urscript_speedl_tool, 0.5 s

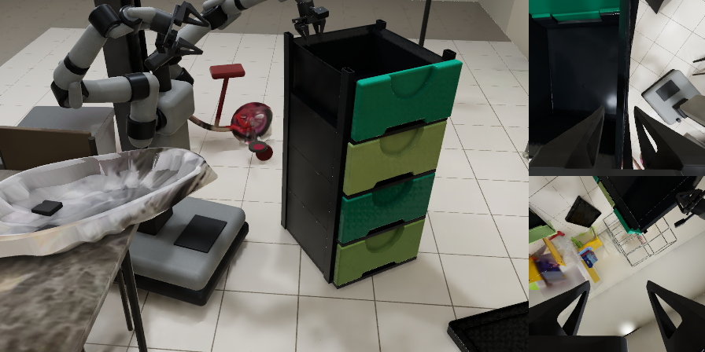R -167 483 1360, 91 40 10, 14 -52 84, 89. L 174 643 1780, 26 93 -24, -88 13 -46, 45. Camera 1589, 0 56 83, 100 0 0

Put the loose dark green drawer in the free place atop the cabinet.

halt
